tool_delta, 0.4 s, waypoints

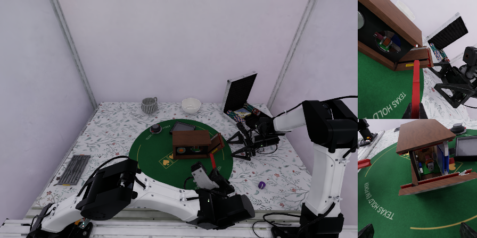R 235 595 496, -95 33 -2, 5 22 97, 95. L 134 557 352, 14 18 97, 71 -71 2, 7. Camera 655, 0 65 76, 100 0 0

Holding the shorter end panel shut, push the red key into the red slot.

R502532538503514473500 L500500500500500500493
